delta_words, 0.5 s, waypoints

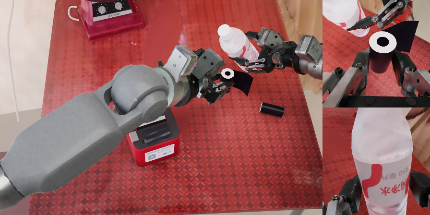R 189 769 663, -66 47 59, 38 -46 80, 59. L 150 741 540, 64 57 52, 64 0 -77, 28. Camera 914, 0 85 53, 100 0 0

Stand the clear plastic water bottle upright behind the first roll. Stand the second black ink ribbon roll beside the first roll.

R right 31 up 2 away 22 tipnear 7 cw 8 tipleft 18 close 11 L right 51 down 59 away 1 tipaway 0 close 10
